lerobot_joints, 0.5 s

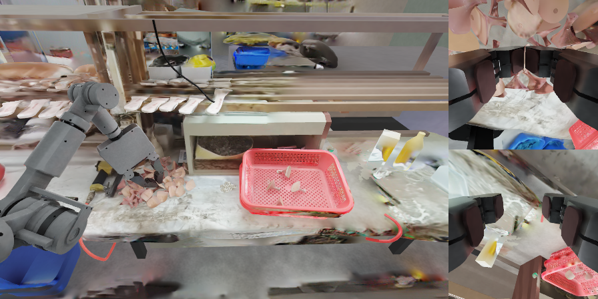R joints 155 -28 81 94 67 -127 -25, 420 -773 219, 37 -2 -93, -50 84 -21, 74. L joints -144 -92 109 -67 -27 104 -65, 702 287 38, 16 -26 -95, 59 -75 30, 15. Torso joints 169. Base. Camera 56 3 701, 80 0 -60, 0 -100 1
{"right_j1.pos": 155.5, "right_j2.pos": -27.9, "right_j3.pos": 80.8, "right_j4.pos": 94.3, "right_j5.pos": 66.9, "right_j6.pos": -127.1, "right_j7.pos": -25.4, "right_grip.pos": 73, "left_j1.pos": -144.4, "left_j2.pos": -91.9, "left_j3.pos": 108.8, "left_j4.pos": -66.9, "left_j5.pos": -27.2, "left_j6.pos": 104.2, "left_j7.pos": -64.9, "left_grip.pos": 15, "t1.pos": 169.2, "forward.pos": 0.0, "left.pos": 0.0, "turn_left.pos": 0.0}

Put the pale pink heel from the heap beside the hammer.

{"right_j1.pos": 155.5, "right_j2.pos": -27.9, "right_j3.pos": 80.8, "right_j4.pos": 94.3, "right_j5.pos": 66.9, "right_j6.pos": -127.1, "right_j7.pos": -25.4, "right_grip.pos": 73, "left_j1.pos": -144.7, "left_j2.pos": -91.9, "left_j3.pos": 108.6, "left_j4.pos": -65.4, "left_j5.pos": -27.7, "left_j6.pos": 103.4, "left_j7.pos": -64.5, "left_grip.pos": 14, "t1.pos": 169.2, "forward.pos": 0.0, "left.pos": 0.0, "turn_left.pos": 0.0}
